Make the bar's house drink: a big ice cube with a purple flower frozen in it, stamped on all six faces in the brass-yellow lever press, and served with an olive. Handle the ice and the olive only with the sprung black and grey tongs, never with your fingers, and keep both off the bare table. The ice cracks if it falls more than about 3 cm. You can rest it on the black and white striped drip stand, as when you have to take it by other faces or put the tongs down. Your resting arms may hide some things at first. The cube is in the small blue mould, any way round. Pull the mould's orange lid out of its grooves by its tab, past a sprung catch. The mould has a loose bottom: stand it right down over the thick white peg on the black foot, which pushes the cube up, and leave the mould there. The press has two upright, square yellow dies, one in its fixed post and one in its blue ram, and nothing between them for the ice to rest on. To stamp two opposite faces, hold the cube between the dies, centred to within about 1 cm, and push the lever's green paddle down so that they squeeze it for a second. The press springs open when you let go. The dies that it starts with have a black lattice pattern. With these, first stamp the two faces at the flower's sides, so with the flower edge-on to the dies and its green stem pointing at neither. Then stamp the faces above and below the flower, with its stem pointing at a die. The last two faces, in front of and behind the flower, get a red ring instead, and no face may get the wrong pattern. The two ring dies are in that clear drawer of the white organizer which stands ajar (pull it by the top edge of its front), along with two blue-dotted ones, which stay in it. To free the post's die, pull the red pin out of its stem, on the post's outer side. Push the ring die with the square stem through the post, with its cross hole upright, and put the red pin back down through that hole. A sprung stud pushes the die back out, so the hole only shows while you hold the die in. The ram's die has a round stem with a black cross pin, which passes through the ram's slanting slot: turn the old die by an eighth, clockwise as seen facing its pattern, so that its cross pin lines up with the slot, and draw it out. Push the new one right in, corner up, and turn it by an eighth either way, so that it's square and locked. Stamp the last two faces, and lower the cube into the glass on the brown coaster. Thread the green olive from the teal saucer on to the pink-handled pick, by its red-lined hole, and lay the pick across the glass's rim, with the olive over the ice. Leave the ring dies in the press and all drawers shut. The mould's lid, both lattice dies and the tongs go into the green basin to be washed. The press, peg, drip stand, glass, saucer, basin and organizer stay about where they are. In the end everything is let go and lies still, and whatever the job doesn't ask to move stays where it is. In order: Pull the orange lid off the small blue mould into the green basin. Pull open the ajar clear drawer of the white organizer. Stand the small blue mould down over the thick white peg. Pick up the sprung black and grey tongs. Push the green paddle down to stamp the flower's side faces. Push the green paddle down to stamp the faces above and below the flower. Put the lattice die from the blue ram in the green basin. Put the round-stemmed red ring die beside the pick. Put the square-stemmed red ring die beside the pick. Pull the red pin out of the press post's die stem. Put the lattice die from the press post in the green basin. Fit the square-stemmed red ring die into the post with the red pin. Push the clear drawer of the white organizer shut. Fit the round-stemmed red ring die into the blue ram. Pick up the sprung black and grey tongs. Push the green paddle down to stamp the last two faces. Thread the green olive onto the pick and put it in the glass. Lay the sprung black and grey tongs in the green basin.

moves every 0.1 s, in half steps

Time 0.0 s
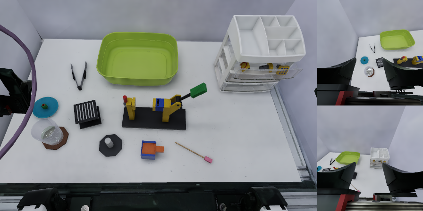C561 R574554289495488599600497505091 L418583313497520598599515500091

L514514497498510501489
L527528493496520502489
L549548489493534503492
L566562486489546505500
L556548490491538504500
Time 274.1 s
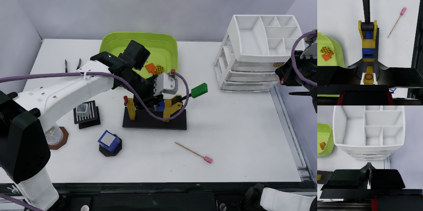C561 R604619353499543590600501501000 L501646332564577499496502400034

L505496507497498493490
L505496507497498493490
L505496507497498493490
L505496507497498493490
L505496507497498493540
L505496507497498493540
L505496507498500494540
L489508500498498505512
L478520494496498512507
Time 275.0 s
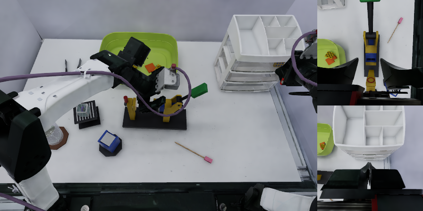C561 R604619353499543590600501501000 L505643333570571499495503400078

L475522493496498512500
L475520493496498512500
L477520492496498512500
L479520496496498512500
L482516499499498509500
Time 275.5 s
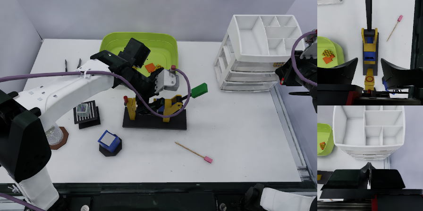C561 R604619353499543590600501501000 L503644332568573498496501400080

L487512501500498506500
L485498500502500506500
L482486499503500507500
L480456497504500505500
L480428499
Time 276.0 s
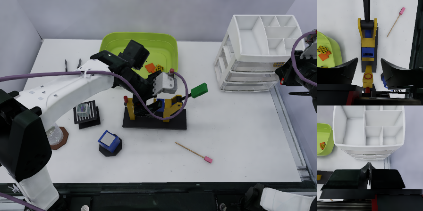C561 R604619353499543590600501501000 L500646331563578497496499400080

L469400515509492496500
L455382527513482490500
L435392537514472488500
L427402545516464485500
L447420539516468485500
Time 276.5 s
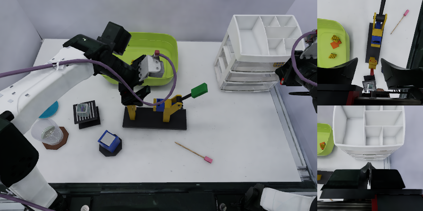C561 R604619353499543590600501501000 L488633338564576509510503401080

L449438538514466486500
L450448542514464486500
L458454541514468486500
L449448551519464484500
L447442556521462483500
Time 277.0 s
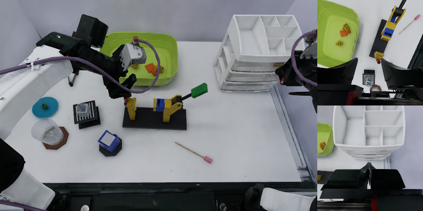C561 R604619353499543590600501501000 L477630343563574523529505405080

L457446548521466483500
L452444556524464484500
L448448558524462484500
L458452550522468485500
L450452557524464484500
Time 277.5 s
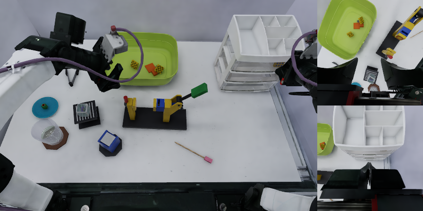C561 R604619353499543590600501501000 L465628351559570540549508413080

L447452560526462483500
L456454552524466484500
L448456558526464485500
L445456561526462485500
L455456555526468485500
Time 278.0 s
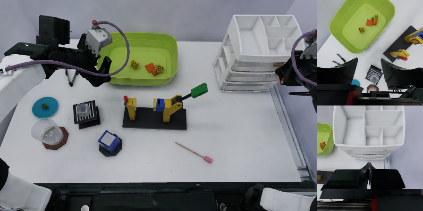C561 R604619353499543590600501501000 L454629358552566555567509426080

L447460560526464485500
L444464564528460484500
L452462556527466487500
L445468561529462486500
L441470567530462488500
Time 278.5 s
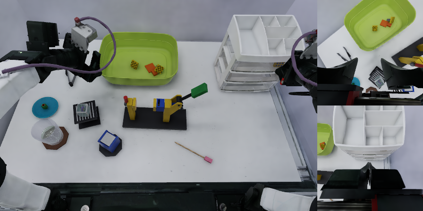C561 R604619353499543590600501501000 L443632365542561568581509442080

L449474561528466489500
L442482564528464489500
L439494568527462487500
L446502563525464488500
L440508565523462488500
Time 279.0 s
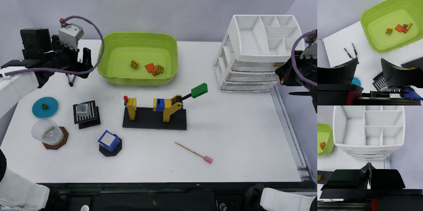C561 R604619353499543590600501501000 L431637372528555579592509461080

L439502568527462487500
L443494566528464489500
L436502567528462489500
L435504568528462489500
L440502565528464489500
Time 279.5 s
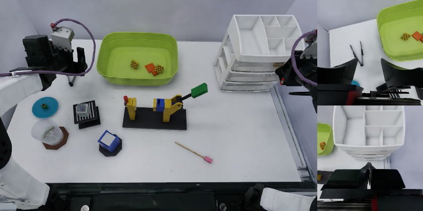C561 R604619353499543590600501501000 L420645380514550585598506481080

L435506563528462489500
L435506563529460491500
L437504562530462490500
L443506557529466491500
L452498552529470492500
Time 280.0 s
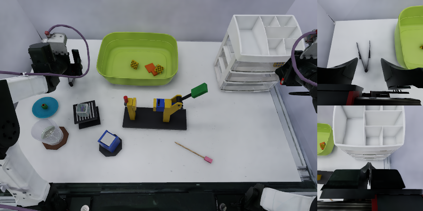C561 R604619353499543590600501501000 L410657386498547588600503501080

L459488549527476493500
L467478546528480495500
L472472542526484496500
L479466539527486498500
L485462536525490498500
